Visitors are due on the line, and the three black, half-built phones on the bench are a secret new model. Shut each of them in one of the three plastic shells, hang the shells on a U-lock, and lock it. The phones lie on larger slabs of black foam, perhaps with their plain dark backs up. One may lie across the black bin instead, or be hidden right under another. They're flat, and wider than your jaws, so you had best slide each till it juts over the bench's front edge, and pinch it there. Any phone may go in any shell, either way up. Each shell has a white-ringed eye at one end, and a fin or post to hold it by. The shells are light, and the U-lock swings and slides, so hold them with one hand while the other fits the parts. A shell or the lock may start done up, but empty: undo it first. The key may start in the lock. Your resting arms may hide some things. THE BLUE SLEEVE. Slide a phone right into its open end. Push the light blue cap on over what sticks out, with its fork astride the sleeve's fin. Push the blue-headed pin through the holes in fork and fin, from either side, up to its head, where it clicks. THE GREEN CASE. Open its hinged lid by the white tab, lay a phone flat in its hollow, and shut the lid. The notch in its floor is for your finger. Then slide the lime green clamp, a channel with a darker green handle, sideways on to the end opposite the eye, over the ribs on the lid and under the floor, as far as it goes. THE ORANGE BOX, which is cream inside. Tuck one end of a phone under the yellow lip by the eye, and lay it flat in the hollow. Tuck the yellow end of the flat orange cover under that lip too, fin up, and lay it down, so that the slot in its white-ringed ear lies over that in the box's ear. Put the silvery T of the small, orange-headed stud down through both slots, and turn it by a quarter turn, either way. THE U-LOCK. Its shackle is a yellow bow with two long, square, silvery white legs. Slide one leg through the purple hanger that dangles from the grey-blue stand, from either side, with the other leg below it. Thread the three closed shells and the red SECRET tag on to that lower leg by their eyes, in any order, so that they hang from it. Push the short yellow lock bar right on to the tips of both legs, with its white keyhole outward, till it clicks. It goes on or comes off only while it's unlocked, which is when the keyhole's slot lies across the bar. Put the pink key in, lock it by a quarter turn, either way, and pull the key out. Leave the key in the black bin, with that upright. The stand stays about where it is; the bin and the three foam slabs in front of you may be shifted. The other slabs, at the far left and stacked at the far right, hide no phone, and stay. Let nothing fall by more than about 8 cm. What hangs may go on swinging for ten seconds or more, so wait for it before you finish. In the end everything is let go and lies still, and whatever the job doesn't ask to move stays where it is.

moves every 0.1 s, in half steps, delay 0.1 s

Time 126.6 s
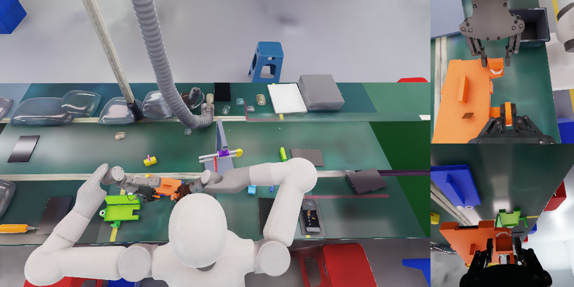C557 R460768347434575499498497400035e578688339 L441764343554584497498498400008e373711274

hold
hold
hold
hold
hold
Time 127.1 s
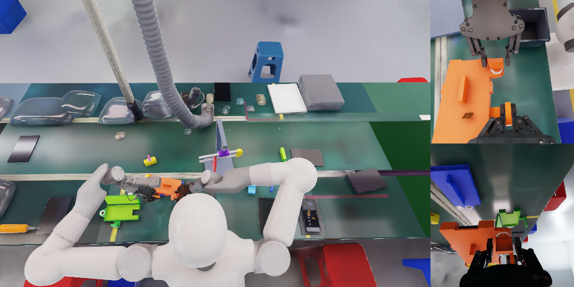C557 R460768347434575499498497400035e578688339 L441764343554584497498498400008e373711274

hold
hold
hold
hold
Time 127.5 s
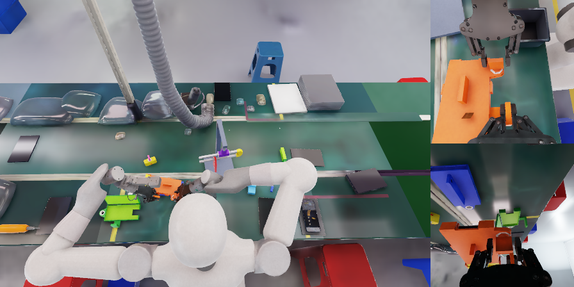C557 R460768347434575499498497400035e578688339 L441764343554584497498498400008e373711274

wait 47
R508490500
R516480499
R530466502
R537460504
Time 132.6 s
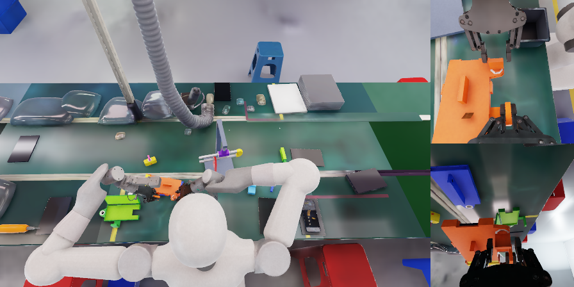C557 R463765346435576499499497400035e581687337 L441764343554584497498498400008e373711274

R540468507494504508500
R540482509488506516500
R557500517479510527510 L501502504506506498493
R570512519468512534510 L503504510510512497493
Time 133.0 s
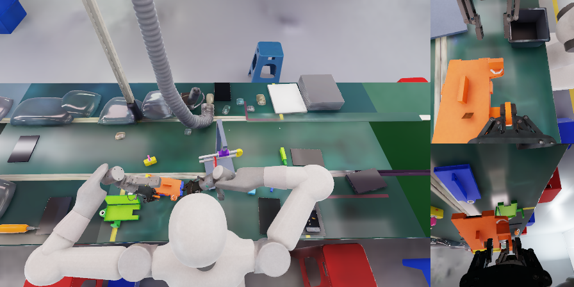C557 R471759347428569496497491400036e592688331 L441764344554584497497499400008e373711274

R588522524458516541519 L507512523522526496493
R596524530456518548514e591598434 L512516534532538495493
R604528534454520549521e572594433 L515520537538544493493
R603526533452520549514 L517522543541548492493
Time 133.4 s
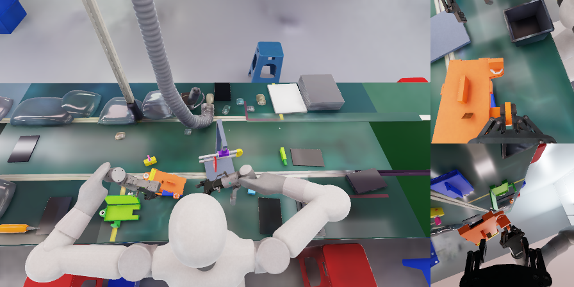C557 R488761351409540487497462408058e610704321 L443766349557582501475518405008e373711277

R601528533451520547509 L517524543541548492493
R603532533453520547500 L517524543541548492493
R599530532455520544500 L517522543542550494493
R596530530456518542500 L517520543542550494493
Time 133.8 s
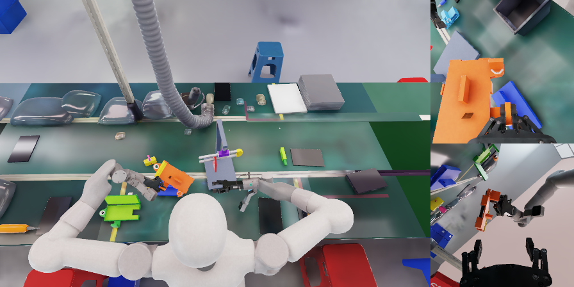C557 R508763358400498492507433426070e616717313 L447770358562578505446548431008e374711284

R585518534459518533500e505546482 L521516542541548497493
R571510536461516522500e509534474 L523512543541548498493
R563484544464518513500 L525504543539546499493
R556472548464518504500 L524502539536542502493
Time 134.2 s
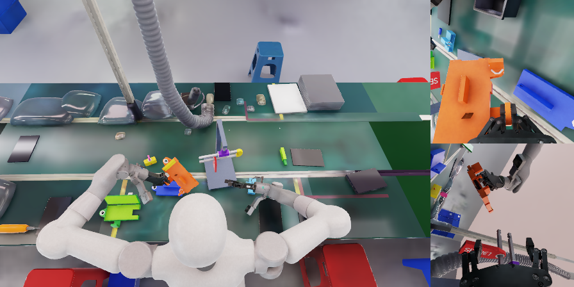C557 R525764366403476508516416447070e617723309 L450773368565576506428564474008e377711294

R555448561462520499500 L526498538537540504493
R554434572458522493500 L529494535535538505493
R551430568462520492500 L529490535535538506493
R545432562466518491500 L531488537538538508493
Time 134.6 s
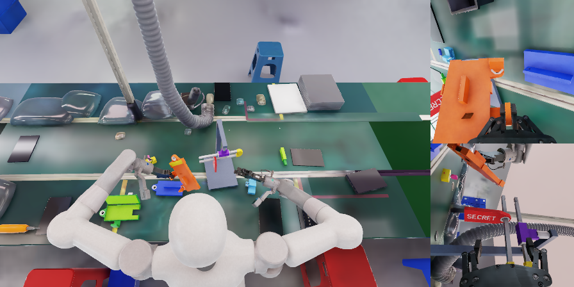C557 R536754379406484529508404474070e622718300 L454773376563577507423562515008e380715302

R535444550473514493500 L535488540542540507493
R530452539480512495500 L535488542544544508493
R520472527486508496500 L536486546547548511493
R513480517493504496500 L542484550551552510493e523476537
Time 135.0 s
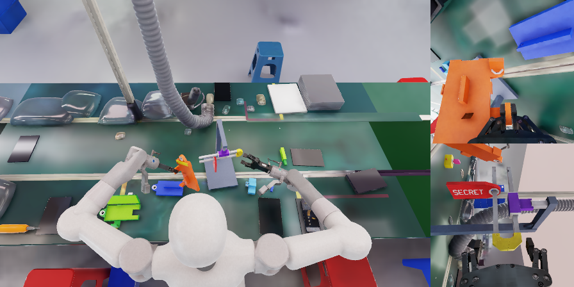C557 R542744389409495541503400494070e625714293 L459772384560579513428545553008e384718308

R507494508 L542484550553554512493e523462535
R505498503 L534484546548550513493
R504502501 L529486544545546512493
L531488543545544512493
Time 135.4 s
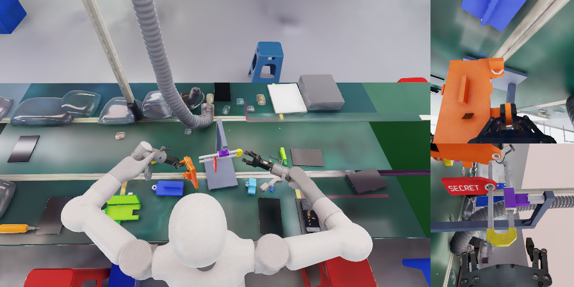C557 R543742390409497542502400496070e625713293 L466770393559579519449518584008e388714314

L525490535536534510493
L520492527527526507493
L512492519518520505493
L508494514513514502493
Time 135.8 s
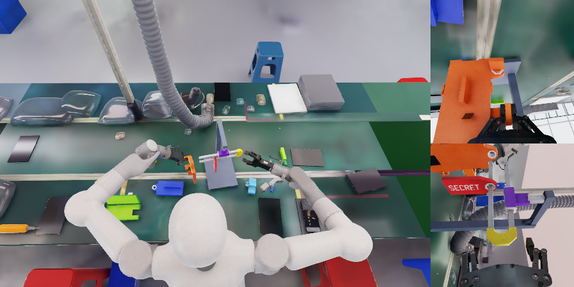C557 R544742390409497542501400496070e625713292 L471769401559577524475489596008e391712318

L505494509509506502493
L501498504
hold
hold
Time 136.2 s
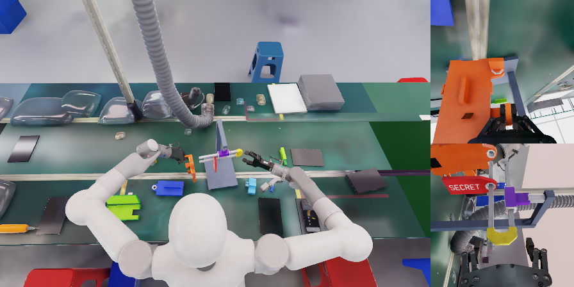C557 R544742390409497542501400496070e625713293 L472768402559577525479484596008e392711319

hold
R488500508
R474502518498502499500
R464500521
R461498517498498499500
R465498514
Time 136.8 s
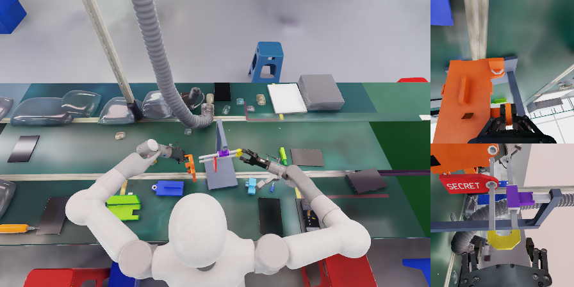C557 R539743394410499543500400498070e624713296 L472768402559577526479484596008e392711319

R472496510
R485498506501500502460
R492498500501500502460
R496500499500500500460
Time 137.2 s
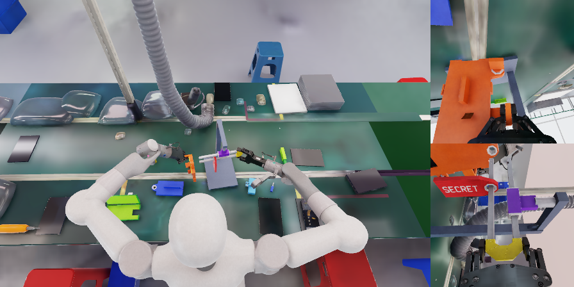C557 R535743396410499543500400498056e623713299 L472768402559577526479484596008e392711319

R496500499500500500460
R498500499500500500460
R498500499500500500460
hold
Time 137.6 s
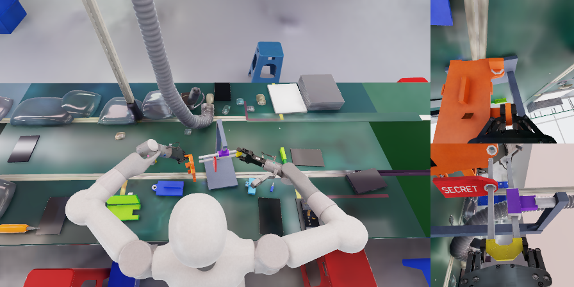C557 R535742396410499543500400498054e623713299 L472768402559577526479484596008e392711319

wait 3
R498500501
R498500499501500502490
R495498497
R493498498503498503490
R493498498
R496498499
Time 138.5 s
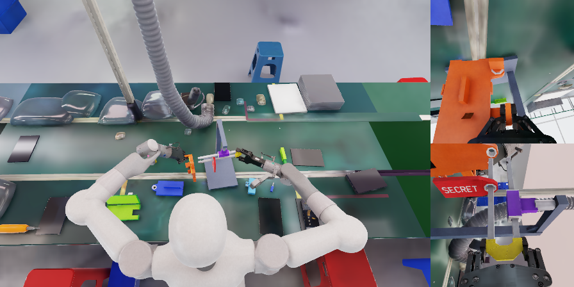C557 R534742395409498542501400497054e623713299 L472768402559577526479484596008e392711319

hold
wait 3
L511500501
L520502503
L524502503499498498493
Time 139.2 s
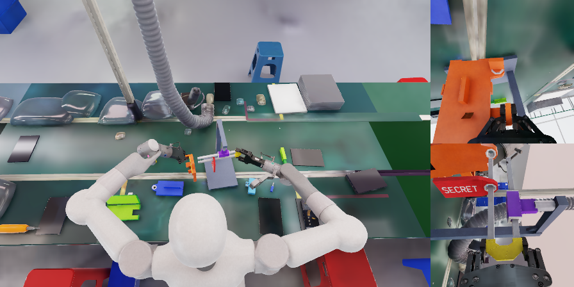C557 R534742395409498542501400497054e623713299 L473768402559577526479483596008e392711319

L524502505
L522502504
L520502505
L516502504
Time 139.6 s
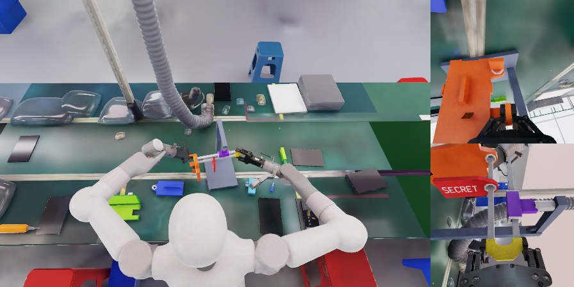C557 R534742395409498542501400497054e623713299 L478768403559576526479483596008e394712322

L518502503e511490509
L513502500e508490506
hold
hold
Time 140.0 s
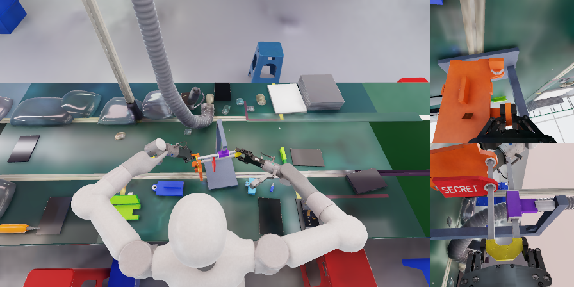C557 R534742395409498542501400497054e623713299 L481768404559576526479483596008e396711323

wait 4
L513500502
L529500506
L548500509
L560500512
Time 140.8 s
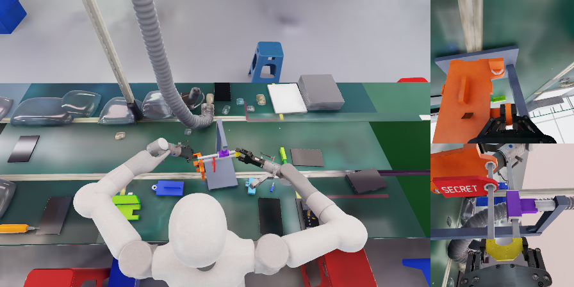C557 R534742395409498542501400497054e623713299 L485768405559576527478483596008e399711325

L566500512
L567500514
L565500515
L565500515
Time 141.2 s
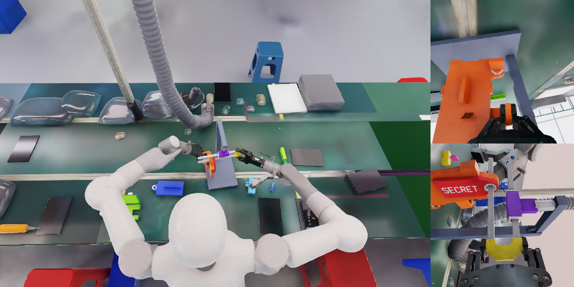C557 R534742395409498542501400497054e623713299 L498768408559576527478483596008e407711332

L564500513
L564500513
L548500509
L533500507
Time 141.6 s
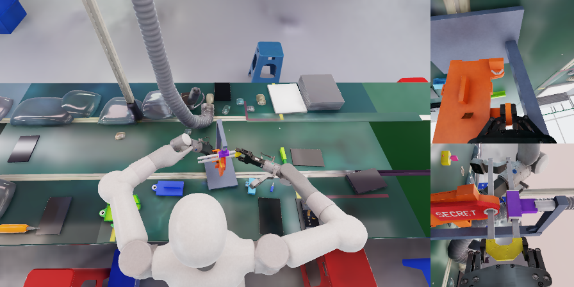C557 R534742395409498542501400497054e623713299 L510768411559576526479483596008e417711337

L516500504
L506500500
hold
hold
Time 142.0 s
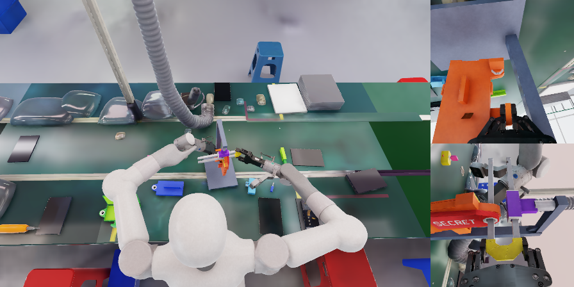C557 R534742395409498542501400497054e623713299 L513768411559576526479483596008e420712338

L500502500500500500523
L500502500500500500523
L500502500498500501517
L498504499
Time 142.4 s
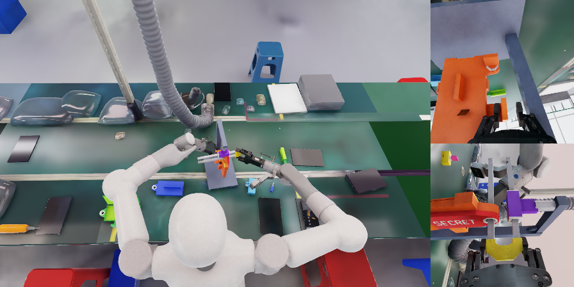C557 R534743395409498542501400497054e623713299 L514767412559576526479484596027e420712338

L498504499
hold
hold
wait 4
R501500502500500500518 L493490498
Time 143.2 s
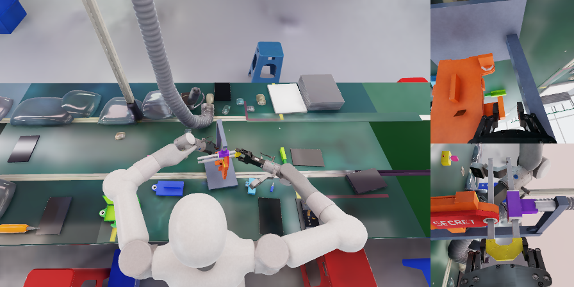C557 R534743395409498542501400497054e623713299 L513768411559576526479484596029e420711338

R501500502500500500518 L486482494
R500500500502500499514 L476466490
R500508500 L471454486
R500508500 L476460490
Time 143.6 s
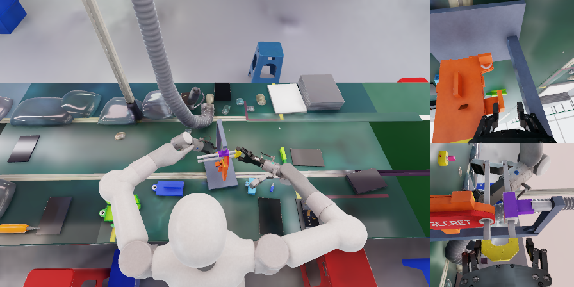C557 R533741395409496542502400496070e623713300 L509764410559577525479484596029e417710337

R500508500 L486472494
R500506500 L497486497
R500506500 L500492500
L502496499
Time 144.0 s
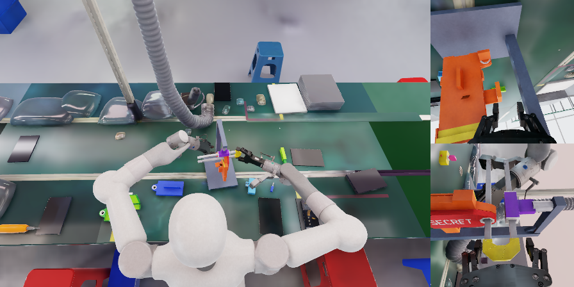C557 R533742395409497542502400496070e623713300 L506760409559577526478484596029e414707335

L502496499
L502496499
L502496499
hold
hold
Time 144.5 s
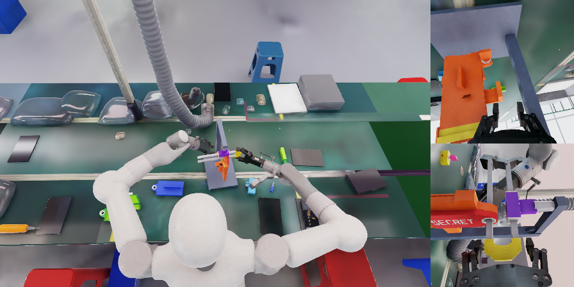C557 R533742395409497542501400496070e623713299 L506759409559577526479484596029e414707335

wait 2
R513500494 L496500499495494497500
R526500488 L489498499490486495500
R546500480 L473498500478470490500
R557502473 L463498496469460486500
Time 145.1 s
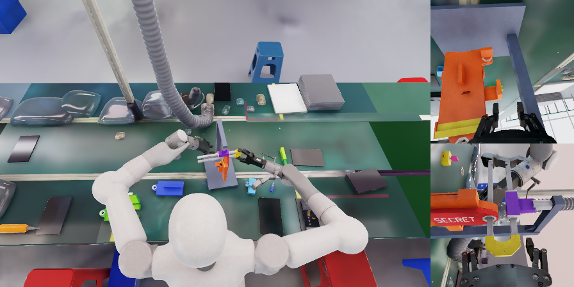C557 R537742393409497542501400496070e624713297 L505758408559576526470491595029e412709334

R554504464494508495487 L455498496464454483500
R543504454490512493487 L453498495459450481500
R537500441490514493460 L451498496459448481500
R535500436489518491460 L453498497461450482500e474518483
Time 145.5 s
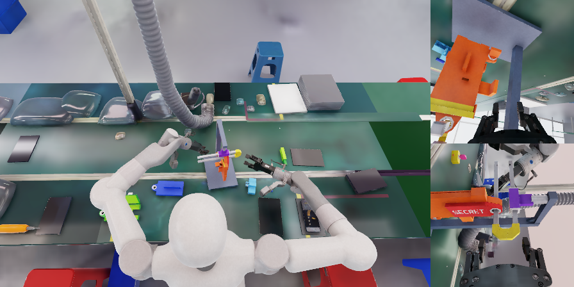C557 R546744385412503547497400501052e626713282 L496757408560576526439521577029e407715332

R541500426486522487460 L457500496463454481500e472490481
R544500416485522484473 L448498500463452486500
R552502429482524482486e471470373 L448498500463452486500
R556506442478524481500e466458397 L449498502464452485500
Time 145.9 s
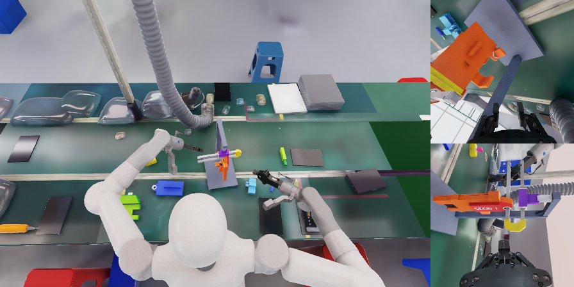C557 R555746370421518558488402514000e625712257 L488755406562575525424549543029e402715328

R567518460472522475500 L446498501463450486500
R579518477469522473500 L449498498463450486500
R594518495462524469500 L447500497461450486500
R606522507457524467500 L446500495458448485500
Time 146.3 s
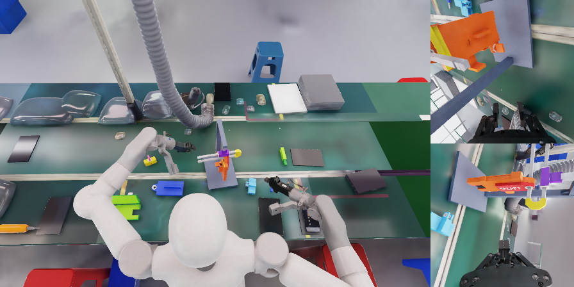C557 R568749363434540563477409534000e619705243 L479754406562574526423563503029e397711324

R614522513456526463500 L445508491458448485500
R615524515451526462500 L447518482459448487500
R615522515451526462500 L450538471458454491500
R613520517452526464500 L455550461459460495500
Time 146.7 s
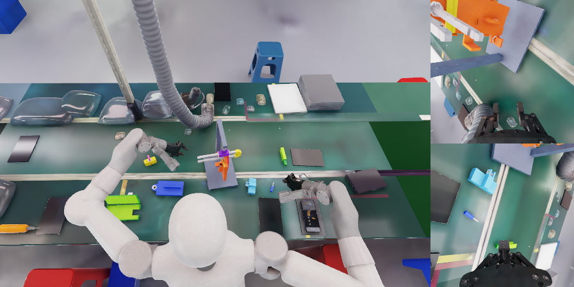C557 R592755364462576553466436569000e621700249 L469755404560575527439565454029e391710318

R600522515458524469500 L455576446456460500500
R587526514463520471500e517520593 L455594432452460501500
R571542507468518476500e507490573 L454604422449458502500
R558558500472516481500 L452606420447458503500
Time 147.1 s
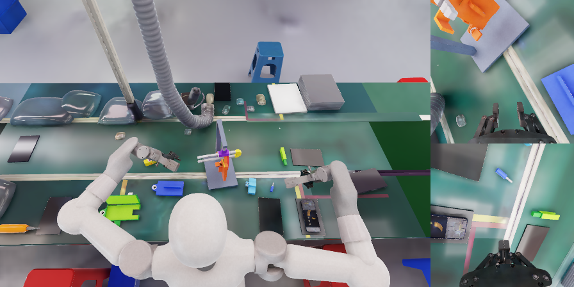C557 R616761367494596526470473591000e626703269 L459770392554582518463542417029e386713311

R554586484474514483500 L458596429452464501500
R547606476475512484500 L463586438459468502500
R535608475478510488500e503536530 L470568448467474501500
R535606475482512487500 L475554457473480501500
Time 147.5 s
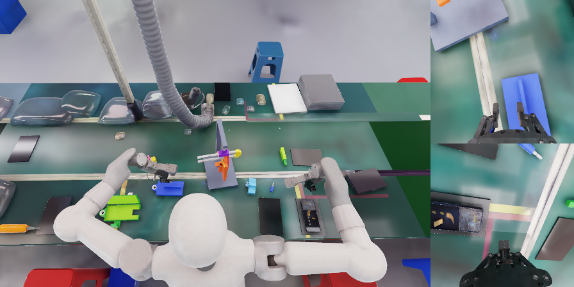C557 R627778365509599510477492597000e626705278 L450788379550586505487513402029e383717306

R526594476485510490500 L483536471482486501500
R517574480488506493500 L489526482488492501500
R512544490491504496500 L493514492494496500500
R505526496493504498500 L496508495
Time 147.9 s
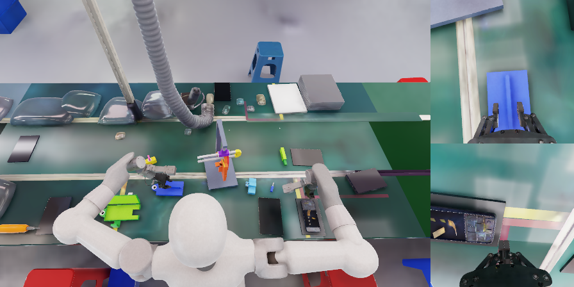C557 R633794361517599502482501598000e627713281 L448794374550587500496502400029e382718305

R505506503 L499506496
R499498504 L499506496
R500492506 L499504496
R499494504 L499504498
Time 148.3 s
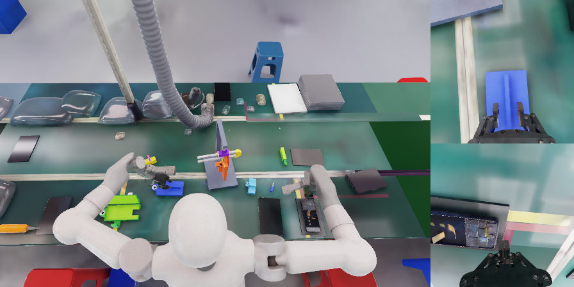C557 R634798360518598499484504599000e627715282 L448794374550586499496501400029e382719305

R501494504 L499502498
R501494502
R499494502
hold
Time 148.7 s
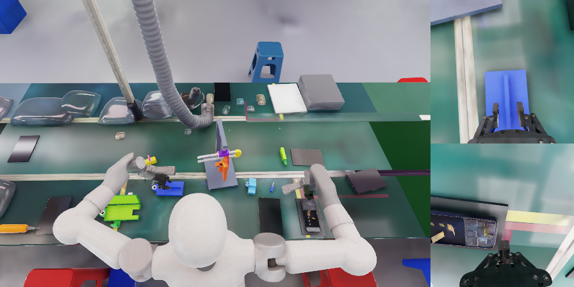C557 R634798360517598499484504599000e627715283 L448795373550586499497501400029e382719305

hold
hold
hold
hold
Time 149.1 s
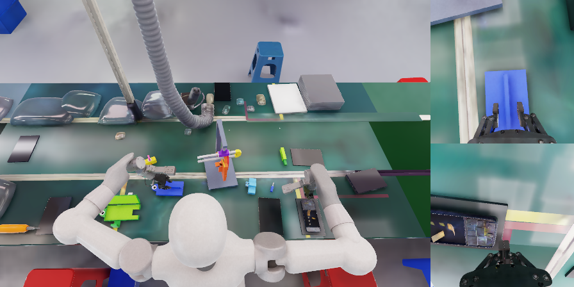C557 R634797361518598499484504599000e627714283 L447795373550587499497501400029e382719305

L504510501
L510518499
L516528499
L519532501
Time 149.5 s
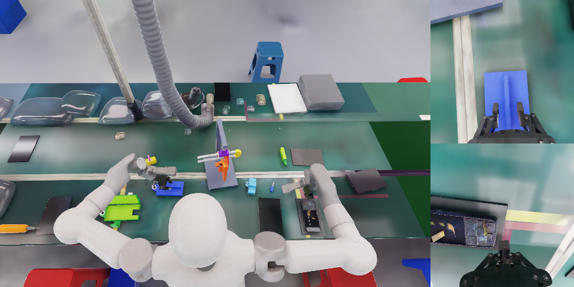C557 R634797361518598499484504599000e627714283 L449797373550586499497501400029e382720305

L516532499
L515528500
L513522500
L511516501
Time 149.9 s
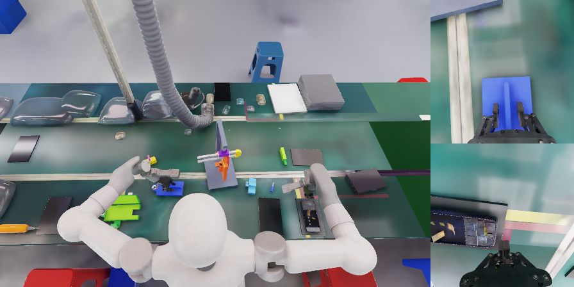C557 R634797361518598499484504599000e627714283 L452803373550587499497500400029e384722307

L506508500501500502471
L502504501502500501471
L502500501502500499482
L501500502500500500493
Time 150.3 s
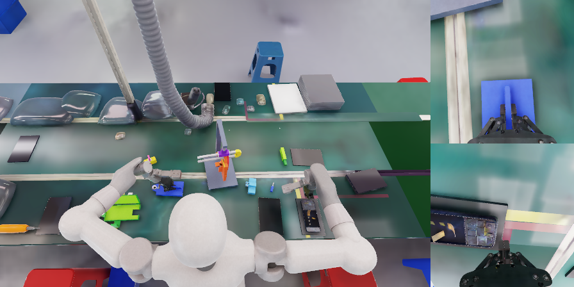C557 R634797361518598499484504599000e627714283 L453805373550587499497501400008e384722308

L501500502500500500493
L500500500500500500493
hold
hold
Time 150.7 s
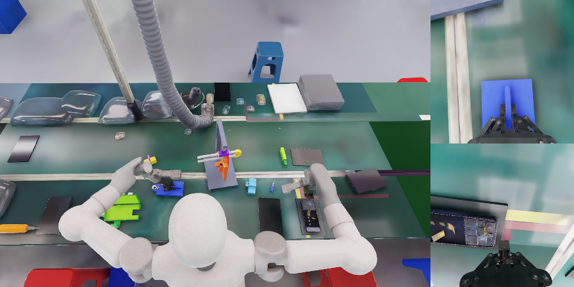C557 R634797361518598499484504599000e627714283 L453805373550587499497501400008e384722308

hold
hold
R500514500
R501526498
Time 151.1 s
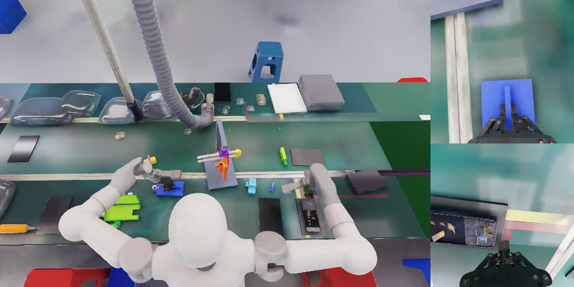C557 R634798361518598499484504599000e627714283 L453805373550587499497501400008e384722308

R501534498
R501538498501498502500
R499534496
R498528494
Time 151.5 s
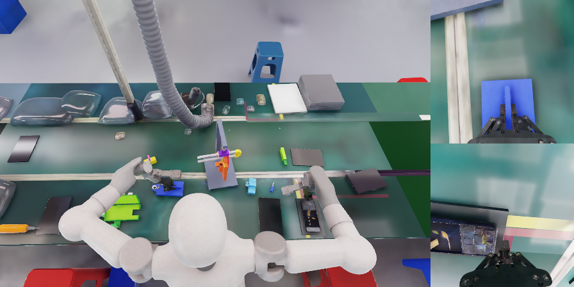C557 R634803360517599499484503599000e627715284 L453805373550587499497501400008e384722308

R499516488
R500508479
R504502470
R505502465
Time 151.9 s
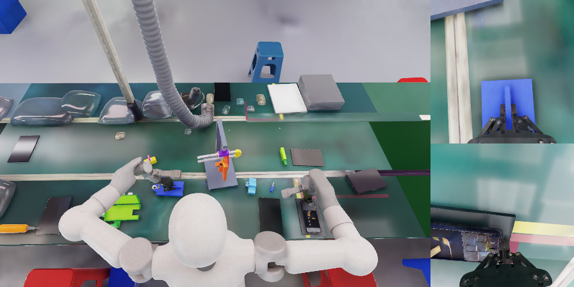C557 R635806357517599499484503599000e627713282 L453805373550587499497501400008e384722308

R506502465
R505502465
R505502465
R505502465
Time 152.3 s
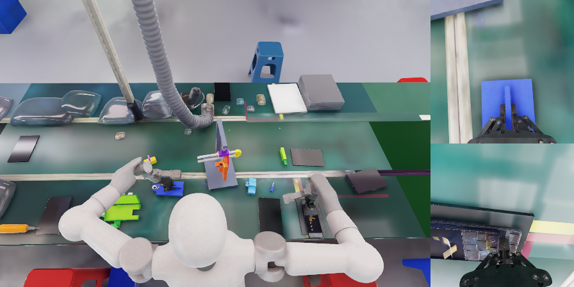C557 R636806351517599499484503599000e627709277 L453805373550587499497501400008e384722308

R504502470
R503502474
R500502485
R498502494
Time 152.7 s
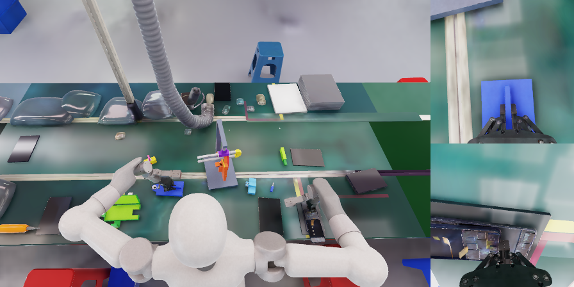C557 R637806346517599499484503599000e627706273 L453805373550587499497501400008e384722308

R498502499
hold
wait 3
R500488500
R499474502
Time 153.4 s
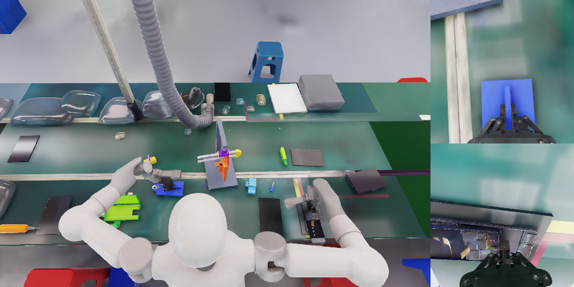C557 R636806345517599499484504599000e627706273 L453805373550587499497501400008e384722308

R498460507
R495454510504498501500
R477464513511496503514
R462476513514494504506
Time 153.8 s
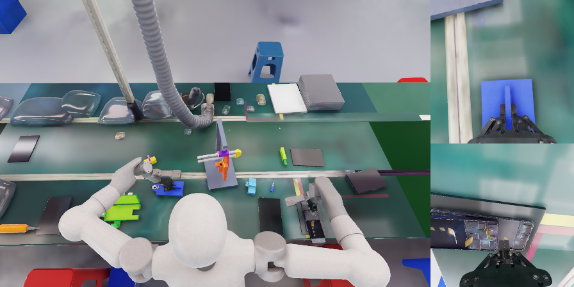C557 R636800345516599499483503598000e626704271 L453805373550587499497501400008e384722308

R435482519524488510509 L501488502
R415482523533484513500e486454460 L501476502
R394480522540482515518e481448456 L501450504
R379482522544480516514 L501432504
